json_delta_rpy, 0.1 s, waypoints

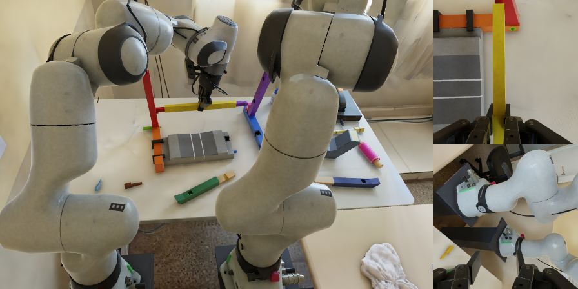R 290 -317 368, -70 53 -48, -31 38 87, 49. L 582 -104 136, 2 21 -98, 100 5 3, 15. Camera -317 -1 922, 66 -13 -74, -12 -99 7

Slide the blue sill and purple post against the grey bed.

{"right": {"position": {"x": 0.6, "y": -0.9, "z": -0.4}, "rotation": {"roll": -0.1, "pitch": 0.3, "yaw": 0.0}}, "left": {"position": {"x": -2.0, "y": 23.6, "z": -0.9}, "rotation": {"roll": 2.0, "pitch": 0.5, "yaw": 0.9}, "grip": 0.00}}
